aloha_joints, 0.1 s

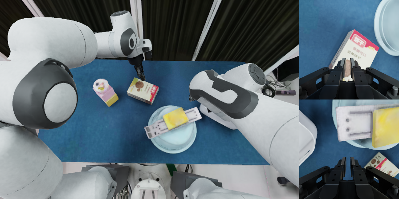R joints 1 -11 6 -156 39 149 88, 414 -163 149, 12 32 -94, -39 88 25, 10. L joints 13 25 -25 -114 -9 123 25, 528 93 107, -28 -26 -92, -92 -21 34, 10. Camera 110 8 858, 36 4 -93, 10 -99 -1
[0.225, 0.438, -0.433, -1.991, -0.162, 2.149, 0.444, 0.12, 0.017, -0.196, 0.113, -2.728, 0.673, 2.600, 1.531, 0.12]

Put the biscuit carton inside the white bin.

[0.312, 0.372, -0.440, -2.063, -0.053, 2.151, 0.853, 0.12, 0.103, -0.020, 0.237, -2.595, 0.407, 2.687, 1.466, 0.12]
